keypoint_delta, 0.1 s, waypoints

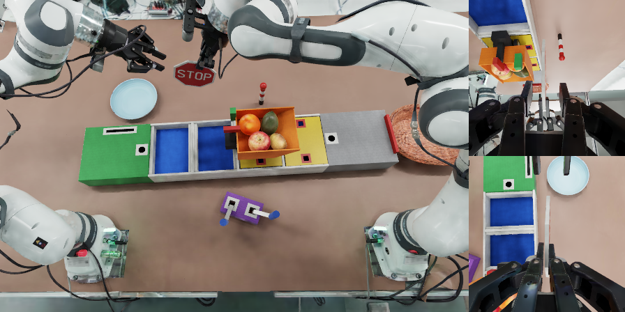R -113 676 537, -42 91 -1, -1 0 100, 6. L -231 667 542, 71 71 2, 1 -4 100, 32. Camera 1036, -2 94 34, 100 2 0

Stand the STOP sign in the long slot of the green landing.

R500500500501501505502501494 L510510494500500502500500502
